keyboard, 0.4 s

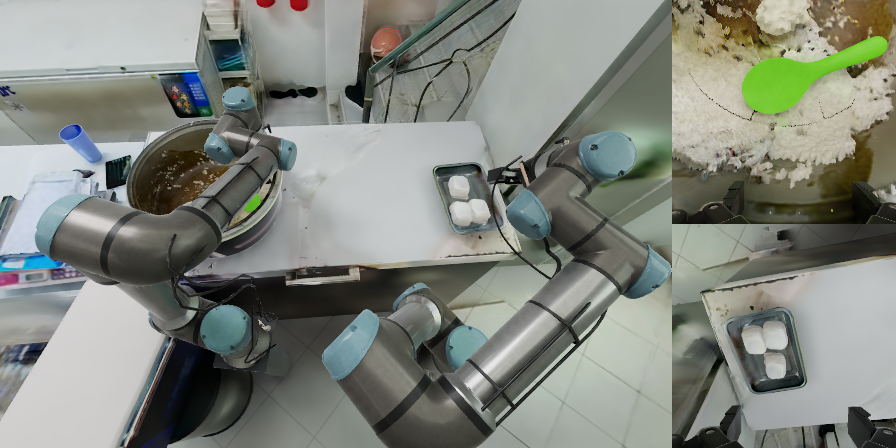R 441 659 477, 5 88 47, -100 0 9, 87. L -209 904 682, 10 99 1, -10 0 100, 88. Camera 1090, 2 88 47, 100 -2 0

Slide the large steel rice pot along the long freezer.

L> d19 w2
